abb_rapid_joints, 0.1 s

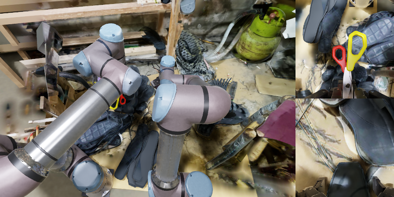R joints 92 -64 106 -133 -89 59, 571 -74 12, 0 0 -100, 83 55 0, 87. L joints 58 -105 105 -89 -90 -31, 390 146 308, -1 0 -100, 0 100 0, 17. Camera -90 -10 1001, 53 3 -85, 8 -100 2
T_ROB_R: MoveAbsJ [92.1,-63.7,106.4,-132.7,-89.3,59.3], vmax, fine, tool0;
T_ROB_R: g_MoveTo 87.5;
T_ROB_L: MoveAbsJ [58.3,-105.4,104.9,-88.6,-90.1,-30.9], vmax, fine, tool0;
T_ROB_L: g_MoveTo 17.5;

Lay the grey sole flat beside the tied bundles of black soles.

T_ROB_R: MoveAbsJ [92.0,-63.5,106.6,-133.0,-89.3,59.2], vmax, fine, tool0;
T_ROB_L: g_MoveTo 0.0;
